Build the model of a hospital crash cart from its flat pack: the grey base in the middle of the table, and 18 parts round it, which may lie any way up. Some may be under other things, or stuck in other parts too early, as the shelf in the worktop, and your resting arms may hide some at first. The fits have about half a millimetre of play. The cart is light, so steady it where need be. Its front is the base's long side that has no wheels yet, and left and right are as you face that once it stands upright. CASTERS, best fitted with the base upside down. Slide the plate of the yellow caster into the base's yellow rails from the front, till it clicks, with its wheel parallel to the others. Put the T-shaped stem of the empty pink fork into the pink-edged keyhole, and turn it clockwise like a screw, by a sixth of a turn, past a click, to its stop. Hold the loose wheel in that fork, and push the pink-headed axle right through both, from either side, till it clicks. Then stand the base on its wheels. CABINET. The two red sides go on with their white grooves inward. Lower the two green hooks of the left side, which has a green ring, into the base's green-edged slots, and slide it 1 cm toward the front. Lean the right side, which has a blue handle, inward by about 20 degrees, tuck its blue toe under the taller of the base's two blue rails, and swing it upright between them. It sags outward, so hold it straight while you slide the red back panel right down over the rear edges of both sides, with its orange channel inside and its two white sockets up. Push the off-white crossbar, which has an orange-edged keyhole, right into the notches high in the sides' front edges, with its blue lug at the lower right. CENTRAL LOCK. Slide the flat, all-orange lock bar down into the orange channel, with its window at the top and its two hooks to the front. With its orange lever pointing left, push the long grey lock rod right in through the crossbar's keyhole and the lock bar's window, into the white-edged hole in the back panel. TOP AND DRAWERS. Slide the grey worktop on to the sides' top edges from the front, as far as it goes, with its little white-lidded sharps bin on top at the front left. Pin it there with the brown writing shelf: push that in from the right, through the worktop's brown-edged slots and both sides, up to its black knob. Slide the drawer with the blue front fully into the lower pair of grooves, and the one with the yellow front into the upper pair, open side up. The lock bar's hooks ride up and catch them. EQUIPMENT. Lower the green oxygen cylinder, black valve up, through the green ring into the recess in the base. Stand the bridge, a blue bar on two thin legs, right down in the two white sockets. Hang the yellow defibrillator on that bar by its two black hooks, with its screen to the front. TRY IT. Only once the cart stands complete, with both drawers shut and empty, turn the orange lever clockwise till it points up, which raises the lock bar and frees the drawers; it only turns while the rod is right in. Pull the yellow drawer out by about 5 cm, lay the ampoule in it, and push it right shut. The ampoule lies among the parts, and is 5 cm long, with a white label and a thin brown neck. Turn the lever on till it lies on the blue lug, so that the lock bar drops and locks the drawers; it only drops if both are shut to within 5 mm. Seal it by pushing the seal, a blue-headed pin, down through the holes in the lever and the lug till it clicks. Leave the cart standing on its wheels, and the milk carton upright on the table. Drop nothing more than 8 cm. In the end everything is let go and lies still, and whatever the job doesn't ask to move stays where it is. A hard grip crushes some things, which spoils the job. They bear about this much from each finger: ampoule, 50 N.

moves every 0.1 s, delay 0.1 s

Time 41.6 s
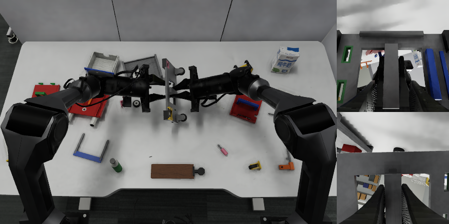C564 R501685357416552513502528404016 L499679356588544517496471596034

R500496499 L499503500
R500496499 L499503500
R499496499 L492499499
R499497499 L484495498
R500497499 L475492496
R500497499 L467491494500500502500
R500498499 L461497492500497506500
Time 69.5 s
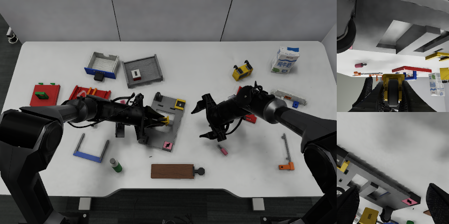C564 R523694333452587510533529410073 L494691335583556508492498600016

R523505508520487486500
R522503508520486486500
R520502509520486486500
R518500510520485486500
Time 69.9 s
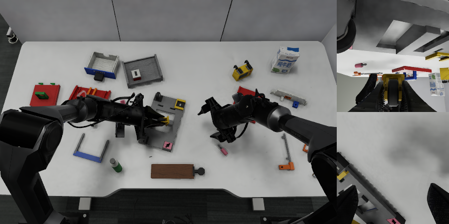C564 R530696334463590522550539422075 L494691335583556508492498600016

R516499511519485487500
R514498511519484488500
R511497512519483488500
R509496512520483488500
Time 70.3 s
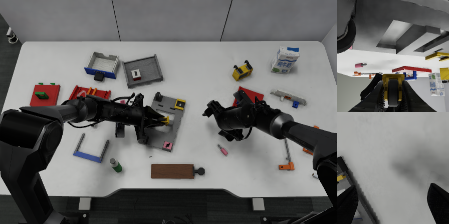C564 R535696335471590532566543439075 L494691335583556508492498600016

R506495512520482489500
R504494512519482489500
R501494513519481490500
R498493512519481490500
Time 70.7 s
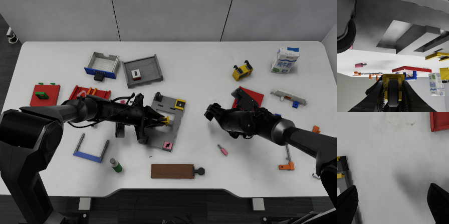C564 R537695338474587543581544460075 L494691335583556508492498600016

R495493512519480490500
R493493511518480491500
R491493510518480492500
R489493509518479492500
